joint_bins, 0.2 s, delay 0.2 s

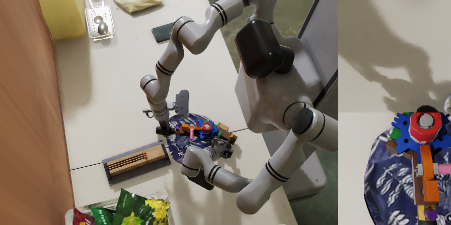R joints -76 -108 -38 -45 -2 -48 38, 317 -57 34, -13 3 -99, 26 97 -1, 29. L joints -36 -107 129 70 98 86 92, 118 59 30, -53 -36 -77, 70 -69 -16, 32. Camera 436 542 1385, -9 -44 -89, -98 21 0

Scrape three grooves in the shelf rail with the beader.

126 126 128 131 128 127 128 0 128 127 129 125 128 127 130 0
